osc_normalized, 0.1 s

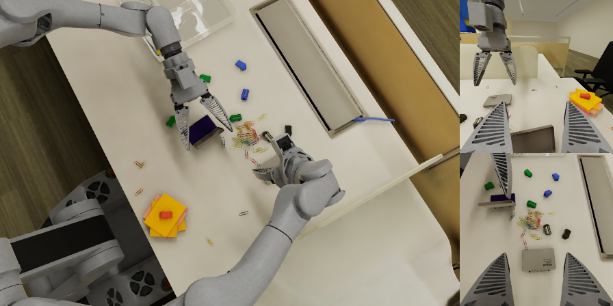R 613 -112 94, 0 39 -92, 100 2 1, 117. L 482 28 120, -7 -92 -38, -100 7 2, 120. Camera 364 -300 1330, 12 21 -97, 88 -48 0

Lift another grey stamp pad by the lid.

[-0.012, -0.010, -0.048, -0.007, 0.016, -0.009, -0.99, 0.002, 0.001, 0.001, 0.000, 0.000, 0.000, -1.00]
